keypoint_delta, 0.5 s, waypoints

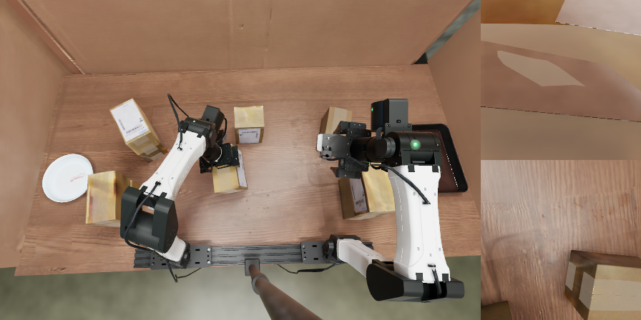R 256 637 243, -23 91 34, 9 -33 94, 93. L -56 787 245, 32 94 -10, 94 -31 13, 82. Camera 908, -1 95 32, 100 1 0

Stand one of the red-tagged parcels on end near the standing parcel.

R501498497503502500505496507 L519471463523467511569488582
